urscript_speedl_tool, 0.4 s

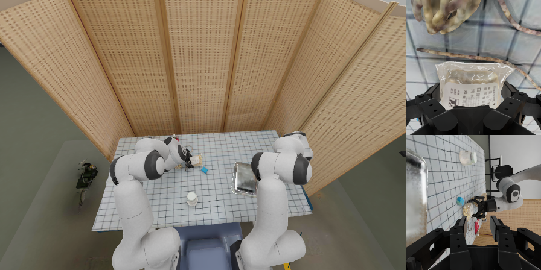R 356 957 554, -95 30 -2, -30 -95 4, 35. L -68 1136 655, 43 90 8, -18 0 98, 85. Camera 1153, 1 78 63, 100 -1 0

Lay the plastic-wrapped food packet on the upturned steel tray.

speedl(in_tool([0.000, 0.000, 0.000, 0.00, 0.00, 0.00]), a=5) # right
rq_move(151) # right
speedl(in_tool([-0.002, -0.002, -0.003, 0.00, 0.01, 0.00]), a=5) # left
rq_move(159) # left
